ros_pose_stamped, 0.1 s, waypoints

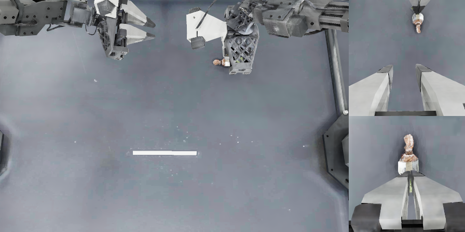R 235 -156 37, 1 3 -100, 100 4 1, 0. L 261 36 105, 1 -90 -44, -100 -1 -1, 24. Camera -141 -7 810, 28 -2 -96, 0 -100 2
right_pose: {position: {x: 0.2351, y: -0.1561, z: 0.0370}, orientation: {x: -0.694, y: -0.720, z: -0.015, w: 0.010}}
right_gripper: {position: 0.0000}
left_pose: {position: {x: 0.2612, y: 0.0363, z: 0.1052}, orientation: {x: 0.602, y: -0.599, z: 0.377, w: 0.370}}
left_gripper: {position: 0.0241}

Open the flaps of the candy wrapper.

right_pose: {position: {x: 0.2316, y: -0.1578, z: 0.0320}, orientation: {x: -0.693, y: -0.721, z: -0.006, w: 0.010}}
left_pose: {position: {x: 0.2614, y: 0.0366, z: 0.1051}, orientation: {x: 0.603, y: -0.598, z: 0.378, w: 0.369}}
left_gripper: {position: 0.0239}
